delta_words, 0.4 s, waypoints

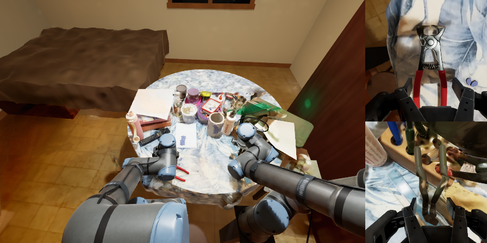R 359 861 501, 28 92 26, 87 -13 -48, 58. L -75 912 395, 0 100 1, 45 -1 90, 74. Camera 937, -1 77 64, 100 2 0

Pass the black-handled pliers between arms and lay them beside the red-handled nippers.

R right 9 down 22 away 9 tipnear 1 tipleft 2 open 1 L up 28 tipaway 0 close 1
